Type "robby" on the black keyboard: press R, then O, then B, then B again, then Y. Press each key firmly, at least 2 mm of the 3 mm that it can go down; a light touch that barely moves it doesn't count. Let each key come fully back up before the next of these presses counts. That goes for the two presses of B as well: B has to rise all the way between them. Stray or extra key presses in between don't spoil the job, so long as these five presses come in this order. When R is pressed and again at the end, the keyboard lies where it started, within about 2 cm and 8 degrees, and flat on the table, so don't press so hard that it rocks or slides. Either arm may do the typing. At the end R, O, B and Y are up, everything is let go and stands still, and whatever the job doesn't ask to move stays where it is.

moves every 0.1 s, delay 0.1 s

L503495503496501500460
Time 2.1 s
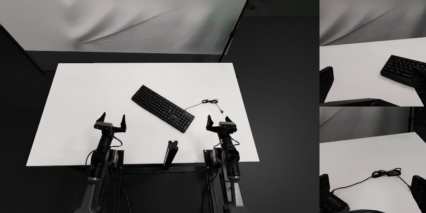C563 R592719345500528596600509497100 L445718341509517598600502490100

L506489507493502501460
L512482518486505502460
L518477527482507502460
L522481534481507502460
L523488536482507502466
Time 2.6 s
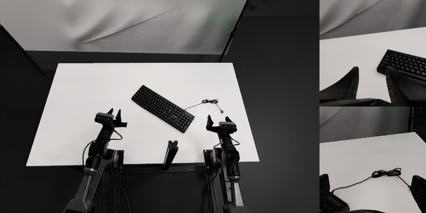C563 R592719345500528596600509497100 L449711349514535593599503484019

L521495532484505502482
L522501532486505502500
L523505534486504502500
L523507536486504503500
L523511535487504503500
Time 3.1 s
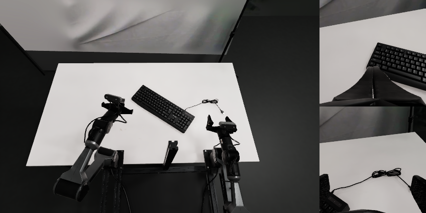C563 R592719345500528596600509497100 L458709363519555582597502476000

L523515534488504503500
L524518533488504503500
L524521531488504503500
L525522530489504502500
L525525528489504502500
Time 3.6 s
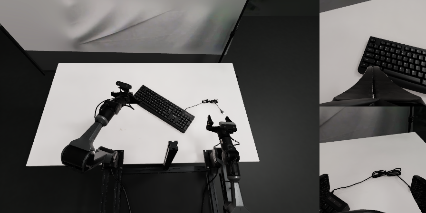C563 R592719345500528596600509497100 L467717378519569570596503471000

L524528526489504502500
L524529524489504502500
L524531523490503502500
L524532520490503502500
L523534518490503503500
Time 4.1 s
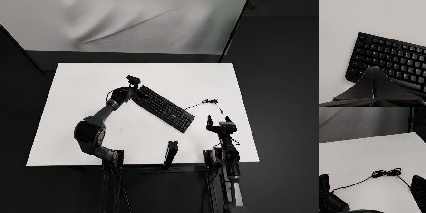C563 R592719345500528596600509497100 L475729388520579558594502466000

L522535517491503503500
L521536515491503502500
L519534512492502502500
L516530509493502502500
L514525507494502501500
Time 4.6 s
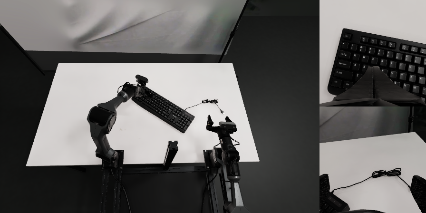C563 R592719345500528596600509497100 L483744395518586547592502462000

L510517505496501501500
L509514503496501501500
L508512502497501500500
L507511501497501500500
L506510501
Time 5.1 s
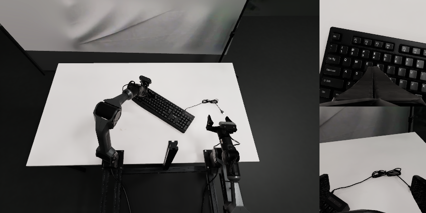C563 R592719345500528596600509497100 L485749397518588544592501461000

L507509501498500500500
L507509501498500500500
L507508501498501500500
L505507501
L504505501
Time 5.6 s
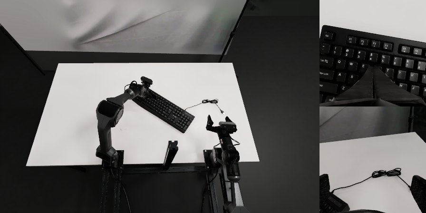C563 R592719345500528596600509497100 L487752398517589542592501460000

L504502500
L503501500
L503500499
L503500499
L503501499
L503500499
hold
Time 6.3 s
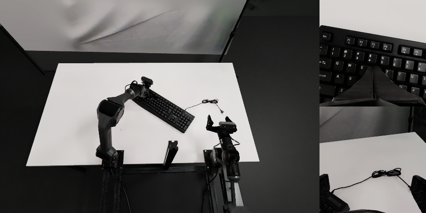C563 R592719345500528596600509497100 L488753398518589541592501460000

hold
hold
hold
L502504502499500501500
L505507504
L505509504
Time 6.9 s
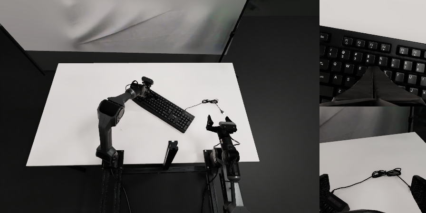C563 R592719345500528596600509497100 L489754398518590540591500459000

L503509503499500501500
L500511501498500501500
L498513500498500502500
L497516497497500502500
L496518496496500502500
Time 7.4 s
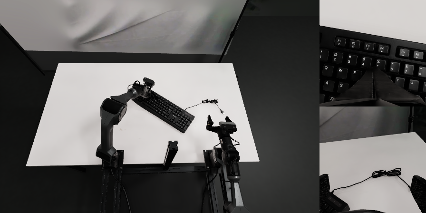C563 R592719345500528596600509497100 L490759398517591537591500459000

L497513497497500502500
L497509497
L497499499500500501500
L498490501502500500500
L507486497503503499500
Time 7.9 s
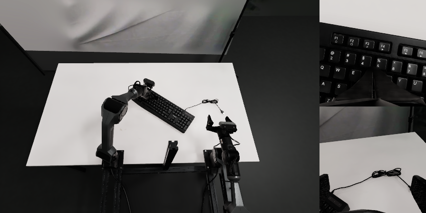C563 R592719345500528596600509497100 L490760398516592537591500459000

L515483492503505499500
L526486483503508499500
L532490477502510500500
L530494477501509500500
L529498475500509501500
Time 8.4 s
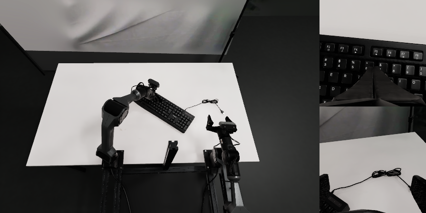C563 R592719345500528596600509497100 L500755393521590537587500450000

L528500473500509501500
L519500479500507501500
L512502484499505501500
L507504489499503501500
L501508492498502502500
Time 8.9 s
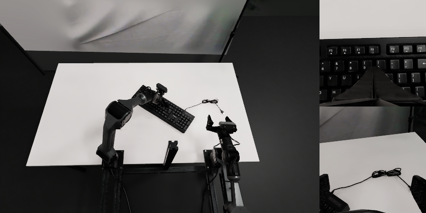C563 R592719345500528596600509497100 L509756386524591535581501442000

L499512493498501502500
L496518493497500503500
L494521493496500504500
L494516495497500503500
L495511497
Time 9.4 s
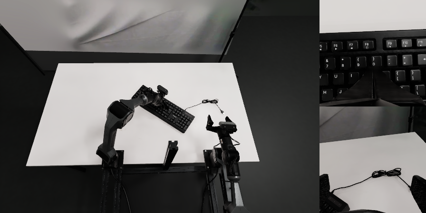C563 R592719345500528596600509497100 L509760385522592532581501441000

L496499500500500500500
L497490503502499499500
L490487505502497499500
L483484506502496498500
L469487506501493500500
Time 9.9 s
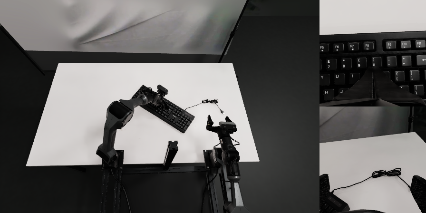C563 R592719345500528596600509497100 L508757385523591533581501442000

L458491506500491501500
L467495504499493501500
L467499502499493501500
L465502500498492501500
L469505498498494502500
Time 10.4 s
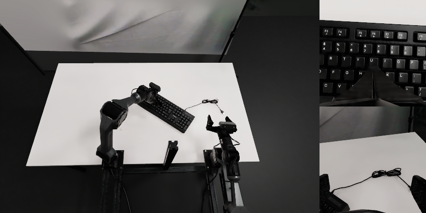C563 R592719345500528596600509497100 L495756386519592534587500450000

L476506499498495502500
L486507499498497502500
L491509498
L492515496497499502500
L492520494495499503500
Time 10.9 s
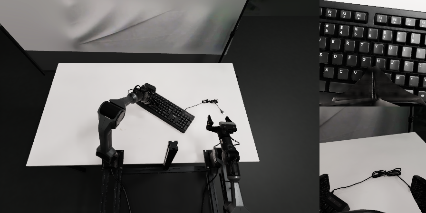C563 R592719345500528596600509497100 L490758386516593532589500454000

L494516495497500503500
L495510497
L497499500501500500500
L498490503503500499500
L499487504504500499500
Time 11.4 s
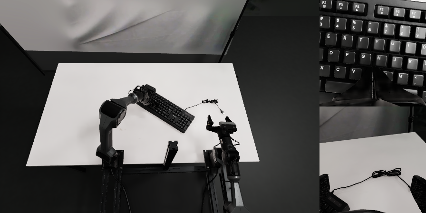C563 R592719345500528596600509497100 L490760385516594530589500454000

L500485504504500498500
L498494502502500500500
L497503500500500501500
L496511498498500502500
L496516496497500502500
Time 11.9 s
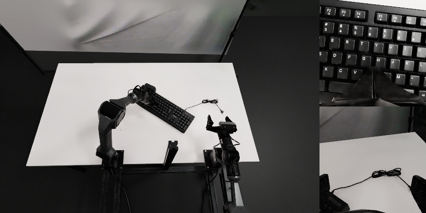C563 R592719345500528596600510497100 L490758386516593532589500454000

L496514497497500502500
L497509498
L498497501501500500500
L499489503503500499500
L505485508505500498500
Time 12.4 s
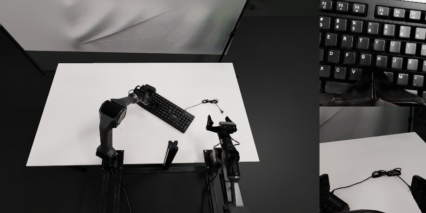C563 R592719345500528596600510497100 L490760385516594531589500454000

L509481514506501497500
L516484519507502497500
L521486523507502497500
L518496518504502498500
L511504512
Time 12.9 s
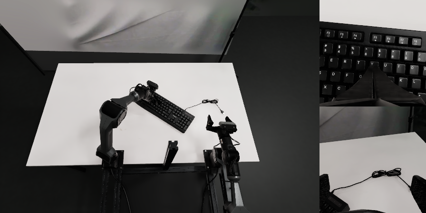C563 R592719345500528596600510497100 L496755392520591537588500452000

L503510505500501501500
L500512501498500501500
L499514499498500502500
L499516498497500502500
L498512498
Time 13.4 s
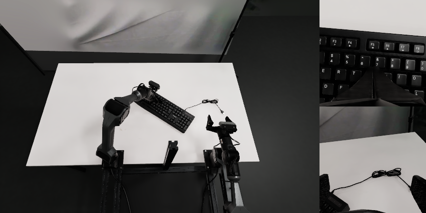C563 R592719345500528596600510497100 L497760393519592534587500452000

L497508498
L498499499501500500500
L500490501502500499500
L500481502504500498520
L500473502506500497520
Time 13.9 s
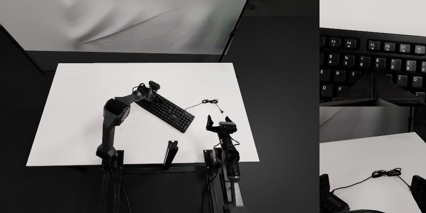C563 R592719345500528596600510497100 L497758393519592535587500452007

L497463498507500497540
L495457493507500496540
L492456488508500496540
L490458485507500496540
L490468485505499497534
